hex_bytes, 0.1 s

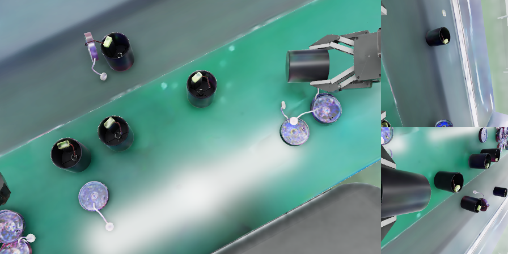R 240 667 274, -80 59 10, -2 -19 98, 61. L -371 619 63, -18 57 80, 98 3 20, 107. Camera 786, 0 97 23, 100 0 0

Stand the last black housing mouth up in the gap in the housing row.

8D88108AD7D37515F38FD800800800800800800000
